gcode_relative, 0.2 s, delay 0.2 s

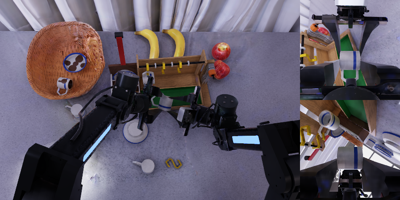R 436 -87 107, 49 84 -25, -78 29 -56, 44. L 438 -55 120, 22 -72 -66, -79 27 -56, 44. Camera 156 18 804, 40 -5 -92, -9 -100 1

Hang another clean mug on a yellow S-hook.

T1 G91 G1 X-0.3 Y0.0 Z0.2 A0.0 B-0.2 C0.1 S54.8
T2 G91 G1 X0.3 Y1.4 Z-1.7 A0.8 B-0.1 C0.7 S0.0
